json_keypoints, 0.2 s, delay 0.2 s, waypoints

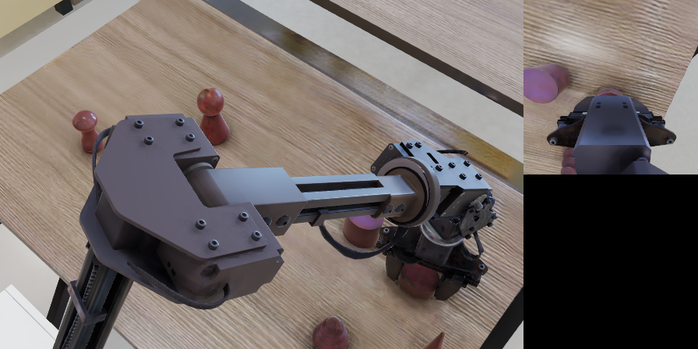R 348 -134 22, 2 0 -100, 24 -97 1, 38. Camera 31 -188 586, 45 37 -81, 63 -78 0
{"arm": {"points": [345.6, -134.1, 141.8, 341.0, -106.1, 21.6, 354.7, -162.7, 22.0]}}

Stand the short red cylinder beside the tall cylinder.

{"arm": {"points": [345.1, -138.4, 137.3, 337.1, -102.4, 17.8, 352.9, -171.0, 16.9]}}
